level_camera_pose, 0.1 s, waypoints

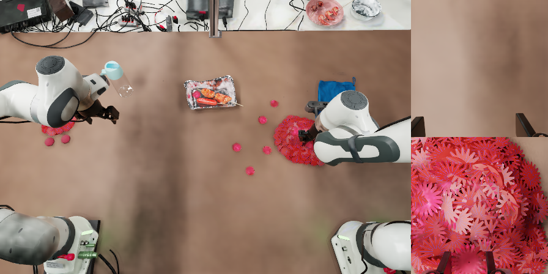R 389 994 358, 0 100 0, 100 0 -9, 35. L -404 888 410, 0 100 0, 100 0 -1, 87. Camera 1070, -2 93 36, 100 2 0
R597749340500600500600500491035 L399722352500600500600500499087

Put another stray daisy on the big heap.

R596752340500600500599500490000 L399722352500600500600500500088
